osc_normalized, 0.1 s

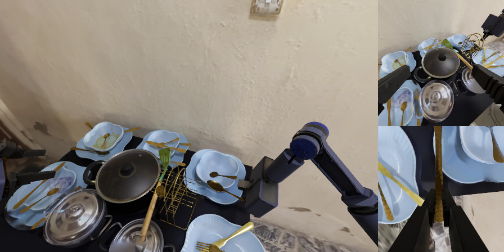R 627 -191 94, 8 20 -98, 91 -41 -1, 8. L 596 337 321, 58 -58 -57, -70 -71 0, 82. Base. Camera 359 1 626, 78 0 -63, 0 -100 0

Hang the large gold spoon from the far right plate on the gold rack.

[-0.002, 0.053, 0.020, 0.138, -0.059, 0.014, 1.00, 0.000, 0.000, 0.000, 0.000, 0.000, 0.000, -1.00, 0.000, 0.000, 0.000]
